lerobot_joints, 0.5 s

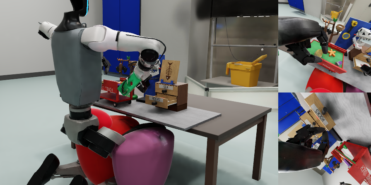R joints -63 -53 105 -14 -51 26 -19, 309 -63 108, 64 -8 -76, 9 100 -3, 0, tips 7 84 126, 5 93 121, -42 41 60. L joints -53 103 -92 -34 -41 5 32, 240 173 173, 6 -52 -85, -98 14 -16, 20, tips 5 -72 129, 2 -100 124, -42 -40 59. Camera -521 -933 352, 66 72 -20, 74 -67 0
{"right_j1.pos": -63.0, "right_j2.pos": -53.5, "right_j3.pos": 104.8, "right_j4.pos": -13.9, "right_j5.pos": -50.9, "right_j6.pos": 26.1, "right_j7.pos": -19.2, "right_grip.pos": 0, "right_thumb_x.pos": 7.1, "right_thumb_y.pos": 84.0, "right_thumb_z.pos": 126.4, "right_index_x.pos": 5.2, "right_index_y.pos": 92.9, "right_index_z.pos": 120.8, "right_middle_x.pos": -42.2, "right_middle_y.pos": 41.3, "right_middle_z.pos": 59.7, "left_j1.pos": -52.7, "left_j2.pos": 102.6, "left_j3.pos": -91.6, "left_j4.pos": -33.7, "left_j5.pos": -41.0, "left_j6.pos": 4.9, "left_j7.pos": 31.7, "left_grip.pos": 21, "left_thumb_x.pos": 5.1, "left_thumb_y.pos": -71.7, "left_thumb_z.pos": 128.5, "left_index_x.pos": 1.6, "left_index_y.pos": -100.0, "left_index_z.pos": 124.2, "left_middle_x.pos": -42.3, "left_middle_y.pos": -40.4, "left_middle_z.pos": 59.0}

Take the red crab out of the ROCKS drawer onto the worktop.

{"right_j1.pos": -63.0, "right_j2.pos": -53.6, "right_j3.pos": 105.0, "right_j4.pos": -13.9, "right_j5.pos": -51.0, "right_j6.pos": 26.2, "right_j7.pos": -19.4, "right_grip.pos": 0, "right_thumb_x.pos": 7.0, "right_thumb_y.pos": 83.1, "right_thumb_z.pos": 126.8, "right_index_x.pos": 5.0, "right_index_y.pos": 93.5, "right_index_z.pos": 121.1, "right_middle_x.pos": -42.2, "right_middle_y.pos": 41.3, "right_middle_z.pos": 59.7, "left_j1.pos": -52.7, "left_j2.pos": 102.6, "left_j3.pos": -91.6, "left_j4.pos": -33.7, "left_j5.pos": -41.0, "left_j6.pos": 4.9, "left_j7.pos": 31.7, "left_grip.pos": 27, "left_thumb_x.pos": 5.2, "left_thumb_y.pos": -72.1, "left_thumb_z.pos": 128.4, "left_index_x.pos": 1.7, "left_index_y.pos": -99.6, "left_index_z.pos": 124.1, "left_middle_x.pos": -42.3, "left_middle_y.pos": -40.4, "left_middle_z.pos": 59.0}
